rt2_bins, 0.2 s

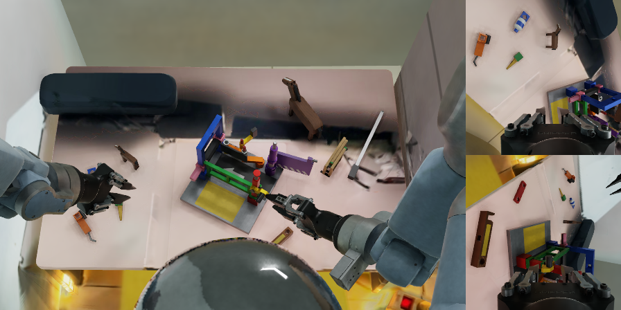R 412 -119 127, 60 60 -53, 34 42 84, 35. L 447 155 174, 25 -44 -86, 64 -59 48, 20. Camera 5 8 1215, 43 -5 -90, -11 -99 0

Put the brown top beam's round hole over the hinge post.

0 122 130 129 109 149 121 174 128 128 128 128 128 128 201
